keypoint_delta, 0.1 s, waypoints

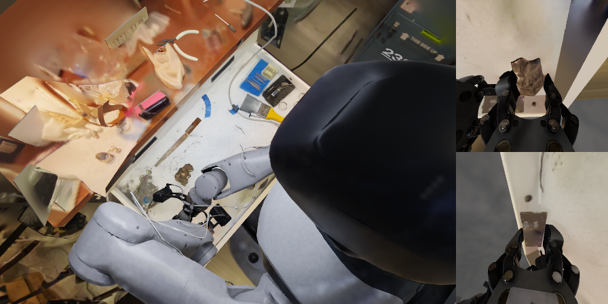R -189 1038 -90, -58 50 -64, 34 86 37, 41. L -85 1057 -112, 0 100 0, 69 -1 -72, 48. Camera 1073, 0 98 18, 100 0 0

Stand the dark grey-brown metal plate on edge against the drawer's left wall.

R497507494502507503494488495 L500500499470500532530500470
